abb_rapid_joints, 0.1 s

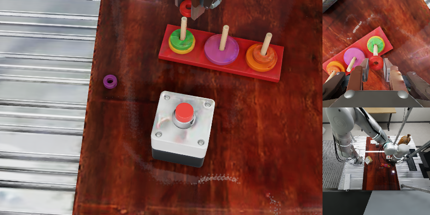R joints -4 -29 4 108 -8 45 -42, 584 -125 95, -4 -5 -100, 74 -67 1, 24. Camera 597 267 552, 3 -45 -89, -100 -7 0
MoveAbsJ [-4.5,-29.4,4.4,108.1,-7.8,44.8,-42.2], vmax, fine, tool0;
g_MoveTo 24.5;

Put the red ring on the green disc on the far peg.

MoveAbsJ [-3.8,-30.3,4.6,107.9,-7.9,45.3,-41.6], vmax, fine, tool0;
g_MoveTo 0.0;
